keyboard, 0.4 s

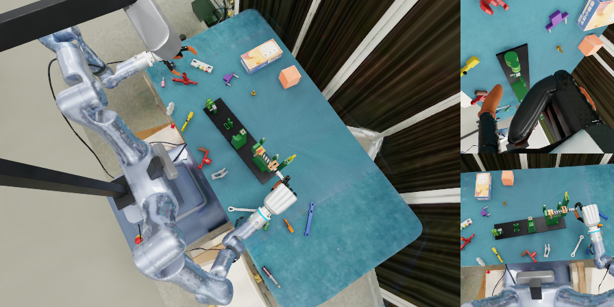R 208 892 110, 1 46 89, 51 -77 39, 16, tips -34 96 111, -57 111 138, -43 77 79, -57 76 66, -73 78 56. L -187 851 596, 71 63 -32, 67 -47 57, 101, tips 20 67 139, 30 160 140, 30 83 80, 44 81 69, 59 84 56. Camera 1051, 0 97 24, 100 0 0

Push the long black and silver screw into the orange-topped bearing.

R> d1 r1 s1 x16
